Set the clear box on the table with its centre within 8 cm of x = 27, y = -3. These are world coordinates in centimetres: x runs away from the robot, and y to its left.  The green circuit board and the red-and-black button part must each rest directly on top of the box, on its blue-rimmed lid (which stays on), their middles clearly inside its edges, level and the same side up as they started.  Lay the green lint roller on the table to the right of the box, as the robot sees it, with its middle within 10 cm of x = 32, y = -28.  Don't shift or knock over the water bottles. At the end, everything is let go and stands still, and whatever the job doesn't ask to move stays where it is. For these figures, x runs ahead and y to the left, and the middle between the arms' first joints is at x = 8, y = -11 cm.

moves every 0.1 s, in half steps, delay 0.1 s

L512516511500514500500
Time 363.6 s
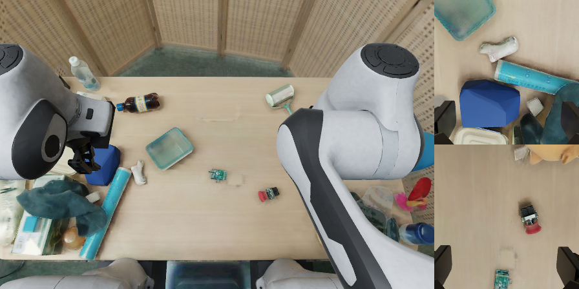C569 R554649306501600499498499400085e553563188 L426649305498600500499500400085e428564187

L524532523500528500500
L548562544498554499500
L567592560496574500500
L582618573493588500495
L587632581491596499495
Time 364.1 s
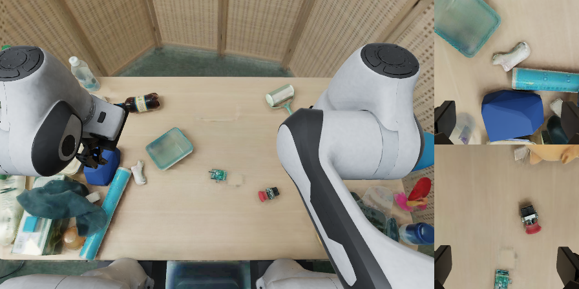C569 R554649306501600499498499400085e553563188 L432654311498600504473503404085e427561193

L587636585490598501494
L583634587490600501500
L583628592492600502500
L583624596495600501500
L580618593495594501500
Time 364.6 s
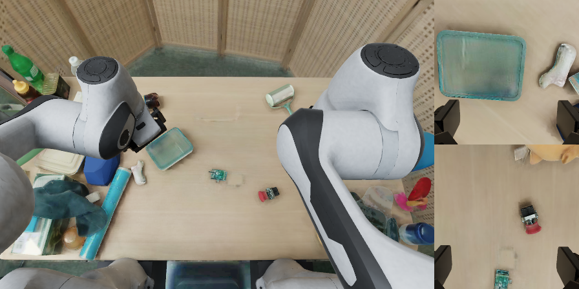C569 R554649306501600499498499400085e553563188 L450678326500600503417502444079e428556224

L576614588495590501500
L560594572495570501495
L549574559496554500495
L532546537496532500500
L519526523497518498500
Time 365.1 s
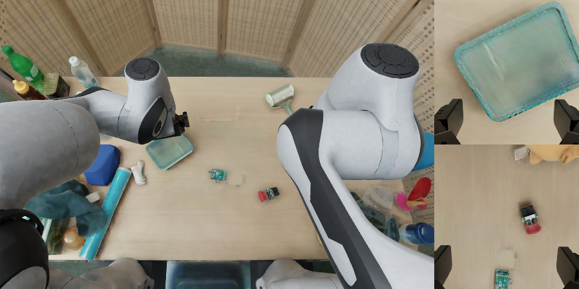C569 R554649306501600499498499400085e553563188 L460693337499600501402500482074e434559246

L513512510498508499500
L511506504
L509506501
L509506501
L509506501
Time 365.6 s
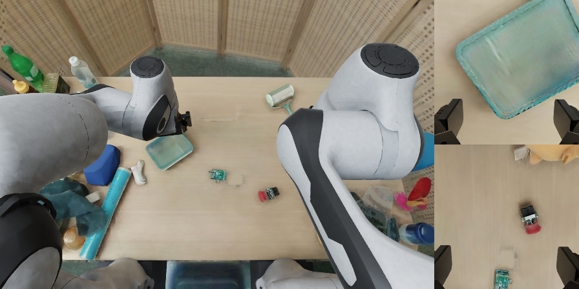C569 R554649306501600499498499400085e553563188 L461694339499600501401499487074e436560250

L506506501
L504506500
L502506501
L502504501
hold
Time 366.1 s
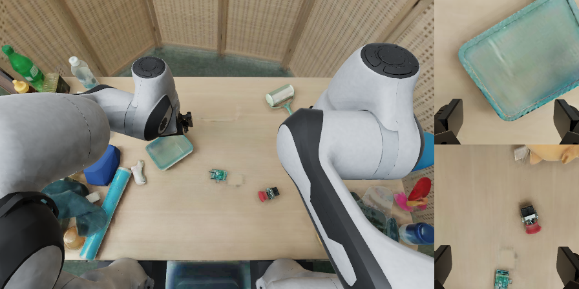C569 R554649306501600499498499400085e553563188 L462695339500600500401500488074e436560250

hold
hold
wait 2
L490504517500488500500
L479510536500476500500
L463520564500458500492
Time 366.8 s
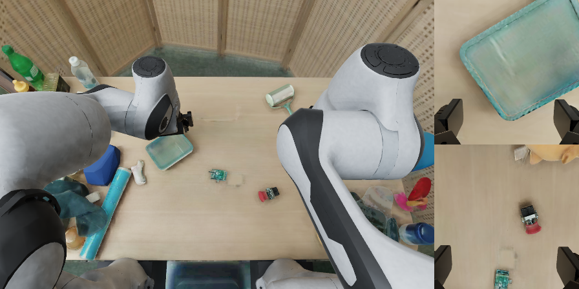C569 R554649306501600499498499400085e553563188 L462695340500600500401500486074e436561252

L448530586499442502492
L449550584499444502490
L454566575497452501500
L471580550497468501500
L484588532499482502500
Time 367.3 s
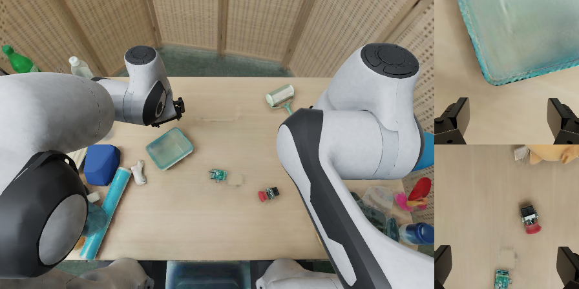C569 R554649306501600499498499400085e553563188 L455701351501600500408501460064e437565261

L492588518501488503500
L496586511502492501500
L500564500502492501500
L503544490502494501500
L507520481
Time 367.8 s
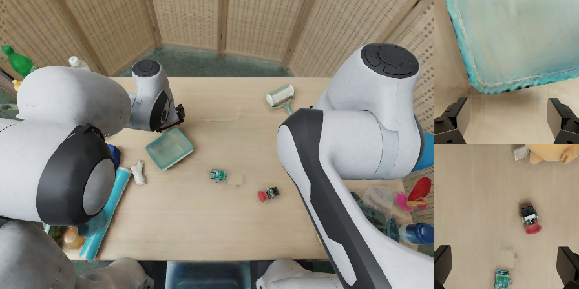C569 R554649306501600499498499400085e553563188 L454718353500600499410499456064e440573272

L509502473
L510494462
L512492451
L519488428
L525486406
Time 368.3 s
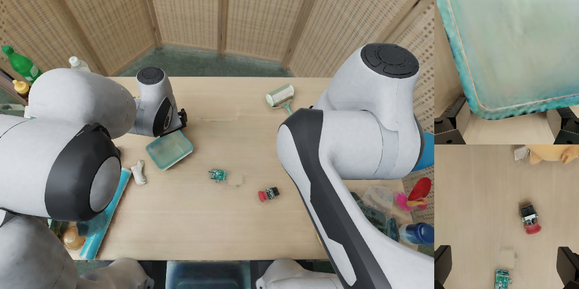C569 R554649306501600499498499400085e553563188 L456720351500600499410499456064e441574273

L531486382
L535486368
L536484362
L500500500500500500500
L500500500
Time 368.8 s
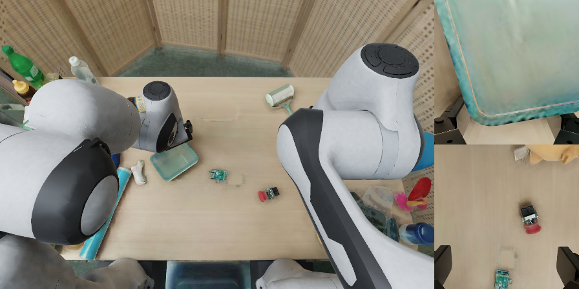C569 R554649306501600499498499400085e553563188 L461720339500600499410500456064e443571268

L491500520
L489500515
L492502509
L493502505
L492502502
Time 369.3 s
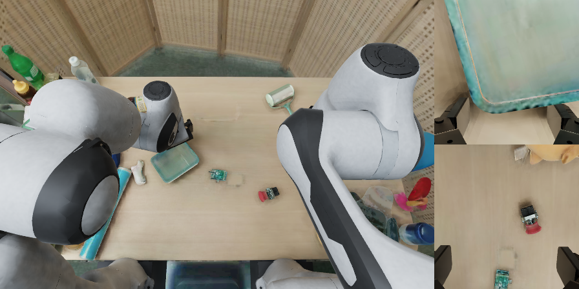C569 R554649306501600499498499400085e553563188 L461720341500600500411500455063e443571269

L493500500
L493500500
L495500501
L497500501
hold
hold
